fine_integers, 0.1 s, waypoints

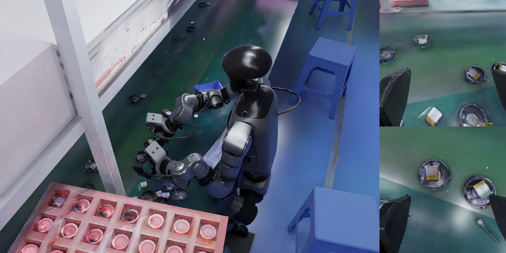R 327 76 77, 59 22 -78, 35 -94 0, 79. L 297 215 132, 92 -25 -32, -24 -97 8, 80. Camera -136 872 1047, 26 -66 -70, -93 -37 0
32691,7638,7728,-28062,-5119,-9946,7948,29693,21499,13153,23890,-2203,17027,7980

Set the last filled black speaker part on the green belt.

done
